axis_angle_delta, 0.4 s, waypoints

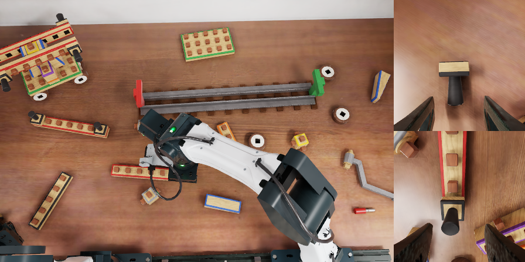R 242 60 74, 0 1 -100, 99 -11 0, 57. L 94 539 31, 55 38 -74, 58 -82 1, 53. Camera 31 29 898, 35 0 -94, -3 -100 -1

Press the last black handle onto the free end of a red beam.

right rotation: -0.15 0.17 -0.98 0.1; gripper: 5.7
left position: 0.2 0.5 -1.2; rotation: -0.33 0.72 0.62 1.7; gripper: 5.4
